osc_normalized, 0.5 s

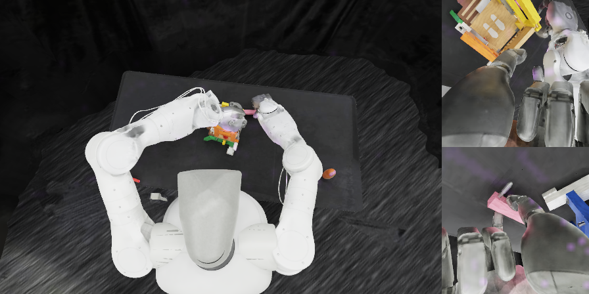R 614 -180 35, 0 0 -100, -100 5 0, 17, tips -42 -82 196, -41 -107 197, -24 -78 98, -3 -82 92, 18 -87 80. L 476 -75 288, 58 -25 -77, -27 -96 11, 24, tips -44 76 196, -43 107 196, -25 75 101, -5 78 96, 15 80 86. Camera 42 -27 1288, 30 1 -96, 2 -100 -1

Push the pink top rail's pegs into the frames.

[-0.001, -0.003, 0.054, 0.000, 0.000, 0.000, 1.00, 0.000, 0.000, 0.000, 0.000, 0.000, 0.000, 0.000, 0.000, 0.000, 0.000, 0.000, 0.000, 0.000, 0.000, 0.000, 0.000, 0.000, 0.000, 0.000, 0.000, 0.000, 0.44, 0.000, 0.000, 0.000, 0.000, 0.000, 0.000, 0.000, 0.000, 0.000, 0.000, 0.000, 0.000, 0.000, 0.000, 0.000]
